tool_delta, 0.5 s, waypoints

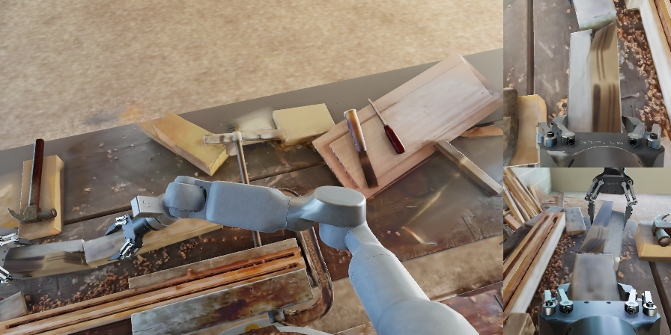R -385 887 227, -78 56 -27, -34 -2 94, 67. L -590 902 195, 38 92 7, 11 3 -99, 79. Camera 965, 0 88 47, 100 0 0

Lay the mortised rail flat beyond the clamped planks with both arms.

R485498515500500500459 L489502516500500499460
